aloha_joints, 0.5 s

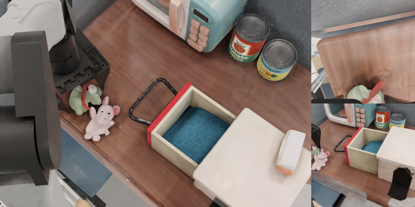R joints 46 108 64 -44 -2 -33, 218 200 20, 1 6 -100, 98 -18 0, 74. Camera 70 -109 770, 28 25 -93, 66 -75 0
[0.803, 1.877, 1.124, -0.768, -0.036, -0.583, 1.00]

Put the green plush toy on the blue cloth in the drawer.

[0.801, 1.902, 1.109, -0.729, -0.036, -0.583, 0.99]
